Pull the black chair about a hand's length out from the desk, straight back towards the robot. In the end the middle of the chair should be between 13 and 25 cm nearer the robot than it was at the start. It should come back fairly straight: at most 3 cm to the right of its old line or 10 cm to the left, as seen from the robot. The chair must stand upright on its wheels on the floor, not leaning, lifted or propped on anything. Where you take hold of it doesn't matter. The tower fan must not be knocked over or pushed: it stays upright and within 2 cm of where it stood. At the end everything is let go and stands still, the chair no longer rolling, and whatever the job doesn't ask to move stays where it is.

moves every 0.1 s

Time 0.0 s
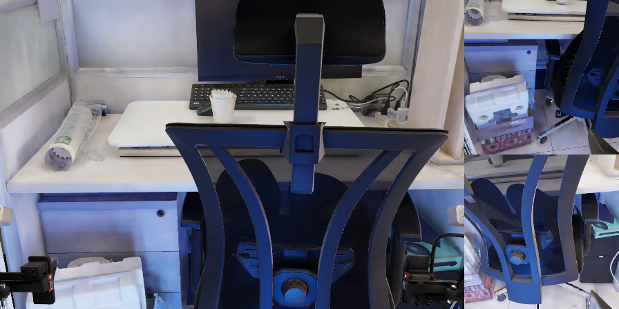C522 R570593392491519598599510507088 L430595395517522596598491484088

R492492503501501500500
R484483507502502499500
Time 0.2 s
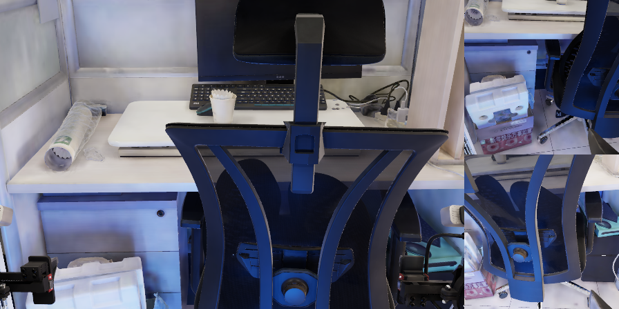C522 R566593392489521597599509509088 L430595395517522596598491484088

R476467513505505498500
R473457518507507499500
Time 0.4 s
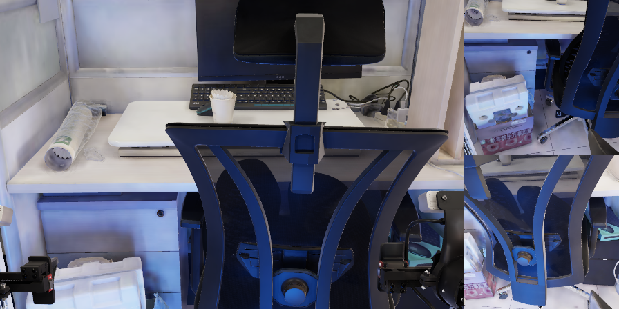C522 R560588395490520597599505509088 L430595395517522596598491484088

R470452521508509499500
R471452522509509500500
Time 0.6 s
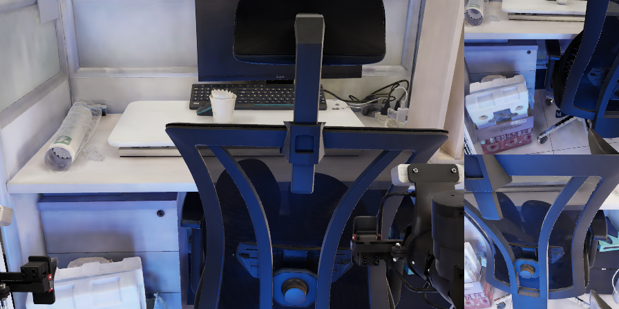C522 R553580399494517598600503506088 L430595395517522596598491484088

R470454524509508500500
R470455525508507500500
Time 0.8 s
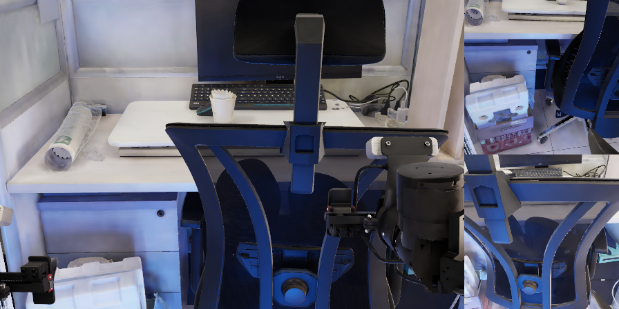C522 R549574402497513599600502503088 L430595395517522596598491484088

R470456527507507500500
R471458528506506499500
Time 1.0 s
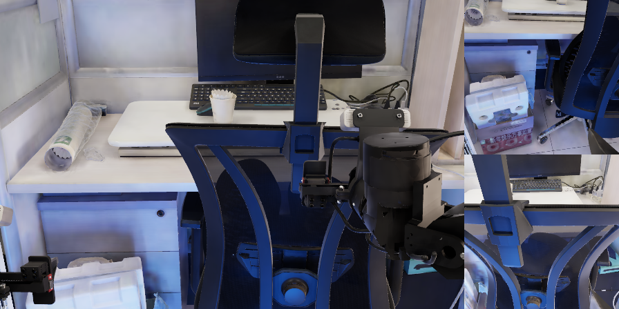C522 R541564409501509600600501499088 L430595395517522596598491484088

R472462532506506498500
R473463534506506498500
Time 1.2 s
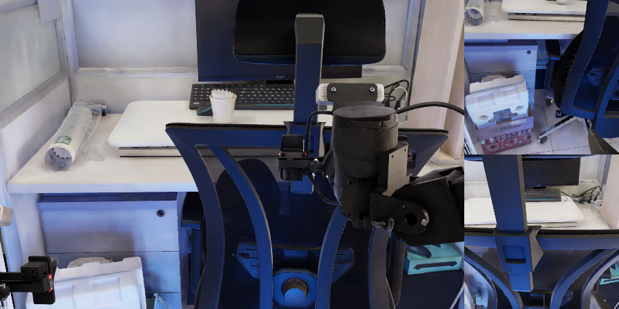C522 R535558416504506600600499496088 L430595395517522596598491484088

R483474525505504499500
R493485514503503500500
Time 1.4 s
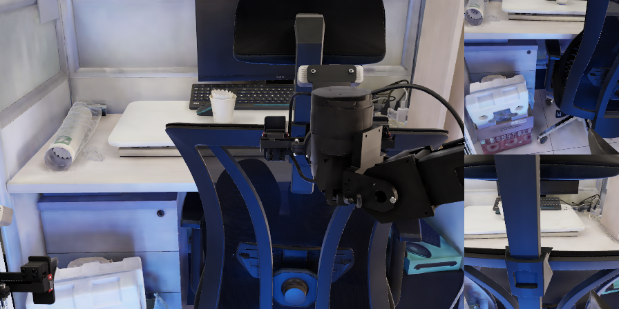C522 R531554420505503600600499495088 L430595395517522596598491484088

R498492507
R498493506
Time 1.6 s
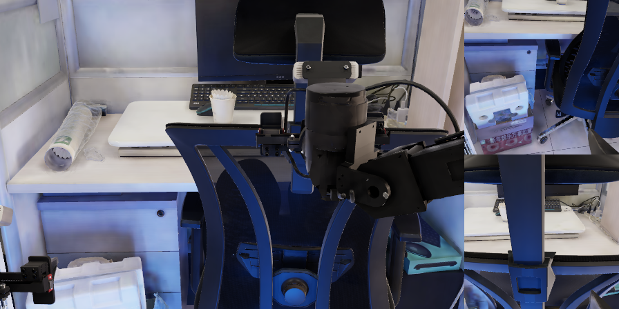C522 R531553421506503600600499494088 L430595395517522596598491484088

R499493506501502500500
R499494506
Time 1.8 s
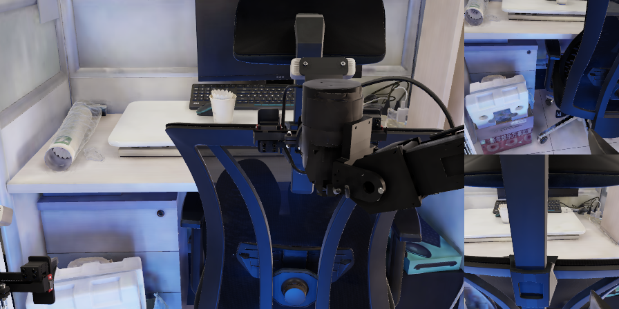C522 R530552423506503600600498494088 L430595395517522596598491484088

R499494506501502499500
R500494504
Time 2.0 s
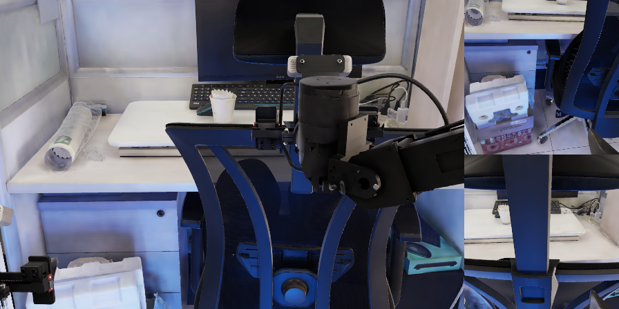C522 R529552424507502600600498493088 L430595395517522596598491484088

R502496502
R503496501
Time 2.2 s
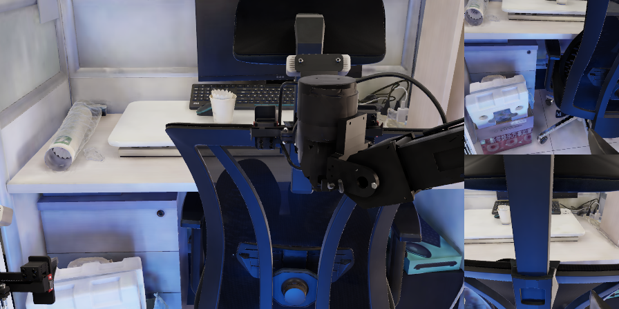C522 R529551424507502600600497493088 L430595395517522596598491484088

R502497500
R502497500
R502497500
R501497500
R501497500
R502497500
R502497500
R502497500
R502497500
R502497500
R502497500
R501497513
R500497527
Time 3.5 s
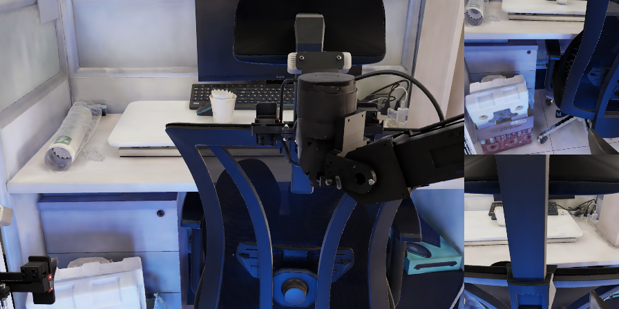C522 R530551427509502600600498491088 L430595395517522596598491484088

R499499534
R498500535
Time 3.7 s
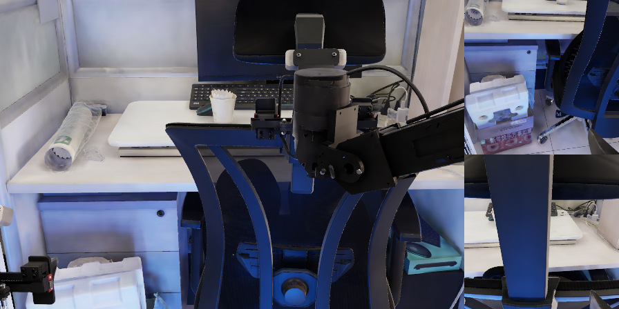C522 R530551432509502600600497491088 L430595395517522596598491484088

R499499531501499501487
R499498526501499501487
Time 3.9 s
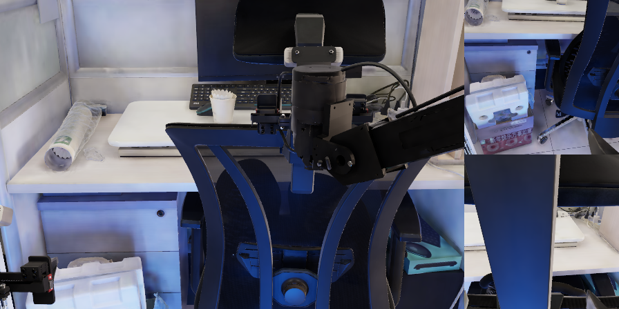C522 R531551439510502600600497491083 L430595395517522596598491484088

R499498519501499501480
R499498514501499501486
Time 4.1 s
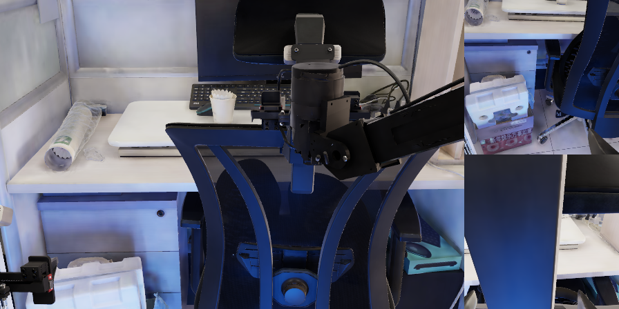C522 R531551443510502600600497491068 L430595395517522596598491484088

R499499507500499501460
R499498503500499500460
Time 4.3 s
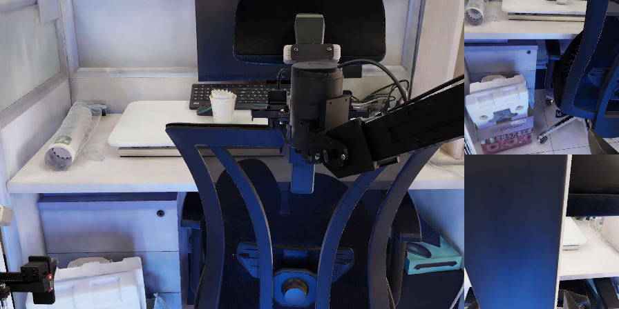C522 R531551444509502600600498491045 L430595395517522596598491484088

R499498501500499500460
R499499500500500500463
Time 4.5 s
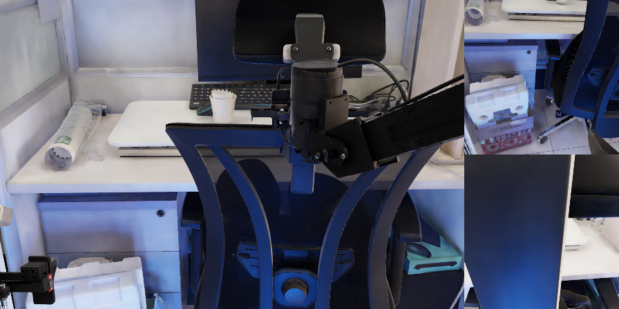C522 R531551444509502600600498491038 L430595395517522596598491484088

R499499500500500501464
R499499501500500501464
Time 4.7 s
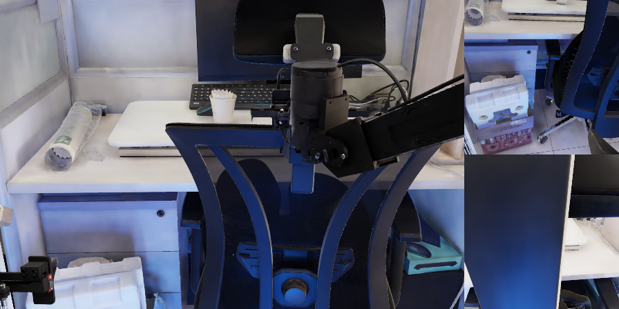C522 R531551444509502600600498491038 L430595395517522596598491484088

R499499498
R499499496
R499499492
R499499488
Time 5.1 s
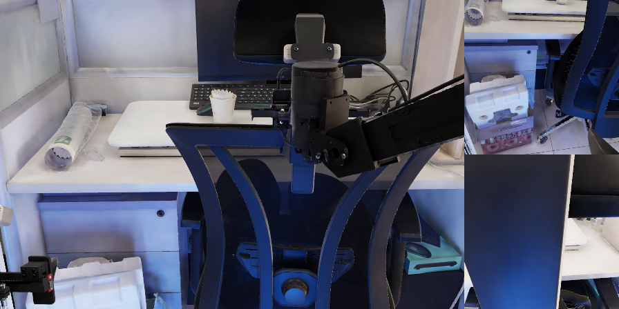C522 R531551444509502600600498491037 L430595395517522596598491484088

R498499482
R496499477
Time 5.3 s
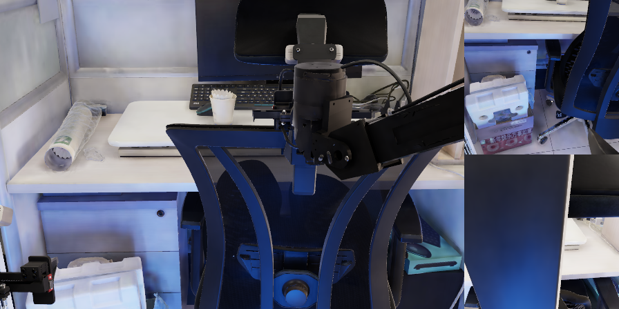C522 R531551442509502600600498491037 L430595395517522596598491484088

R494499474
R493500472
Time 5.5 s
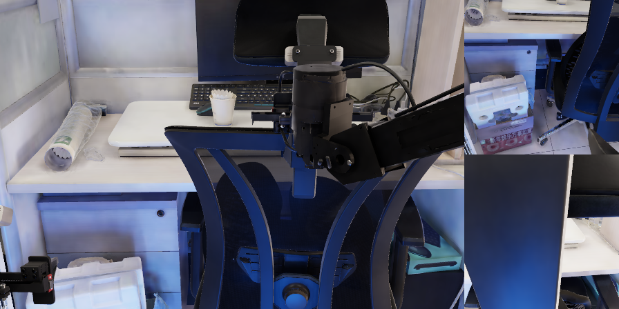C522 R531551439509502600600498491038 L430595395517522596598491484088

R493499472
R493499472
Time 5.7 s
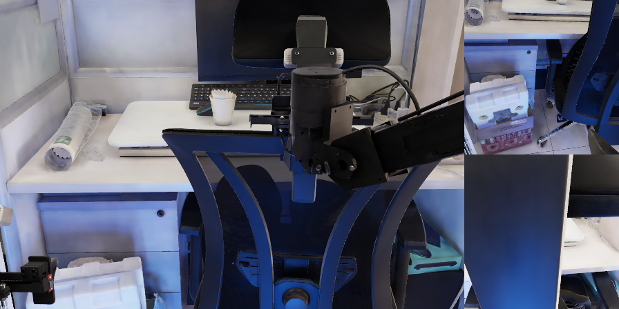C522 R530551435510502599599498490038 L430595395517522596598491484088

R492499472
R492499472
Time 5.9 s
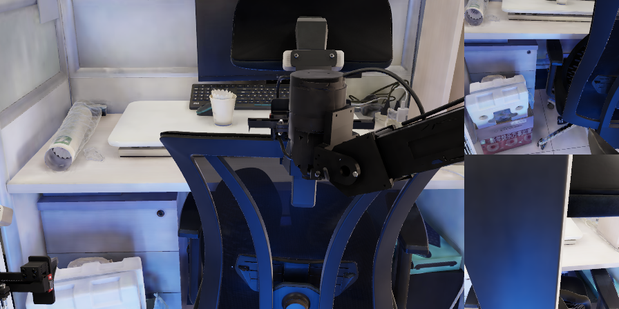C522 R529551431511502599599498489038 L430595395517522596598491484088

R492499473
R491498473
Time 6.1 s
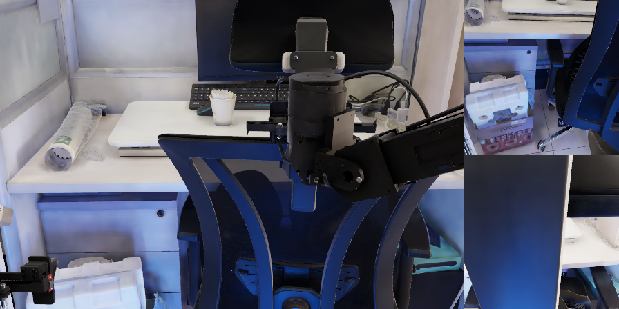C522 R529551427511502599599498489038 L430595395517522596598491484088

R491498472
R490498473
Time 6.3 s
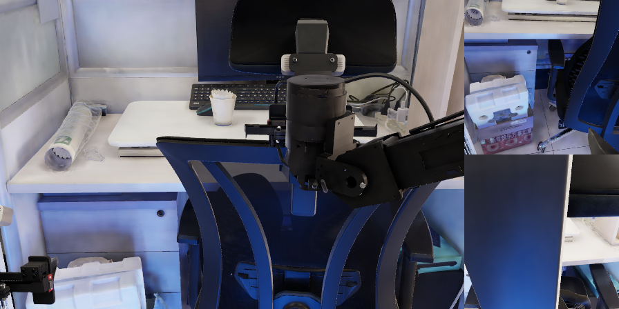C522 R528551424512502599599498488038 L430595395517522596598491484088

R490498472
R490498473500497500490
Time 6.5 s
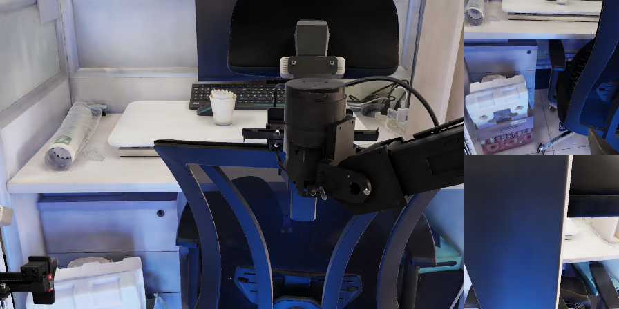C522 R528551420512502599599498488038 L430595395517522596598491484088

R489498473501497500490
R489498473501497500490
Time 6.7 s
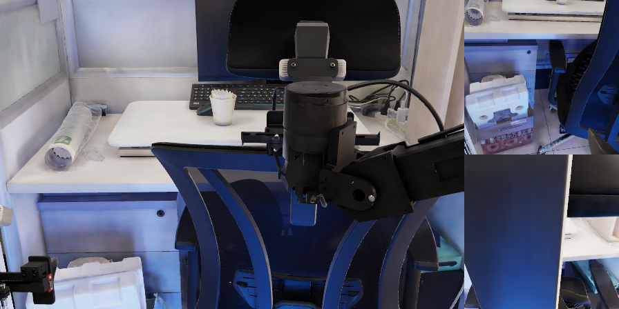C522 R527551417513501599599498487038 L430595395517522596598491484088

R488497473501496500490
R488497473500496499490
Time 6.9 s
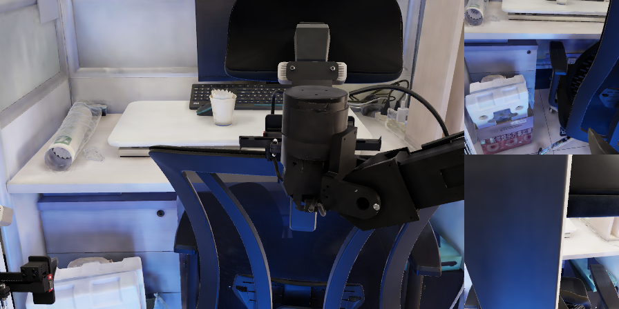C522 R526551412513501599599498487038 L430595395517522596598491484088

R488497473500496499490
R488497475500496499490
